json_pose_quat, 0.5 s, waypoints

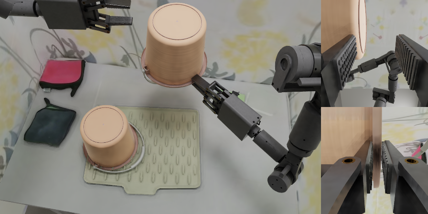R 487 -76 290, 64 77 1, 1 0 -100, 9. L 532 123 471, 10 -99 -1, 0 -1 100, 41. Camera 18 -46 941, 49 8 -87, 16 -99 0
{"right": {"position": [0.487, -0.076, 0.290], "rotation": [0.668, -0.663, 0.236, -0.242], "gripper": 0.009}, "left": {"position": [0.532, 0.123, 0.471], "rotation": [0.702, 0.710, 0.037, 0.037], "gripper": 0.041}}

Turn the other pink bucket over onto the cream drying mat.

{"right": {"position": [0.472, -0.048, 0.165], "rotation": [0.624, -0.624, 0.334, -0.331], "gripper": 0.000}, "left": {"position": [0.532, 0.122, 0.475], "rotation": [0.704, 0.708, 0.040, 0.037], "gripper": 0.044}}
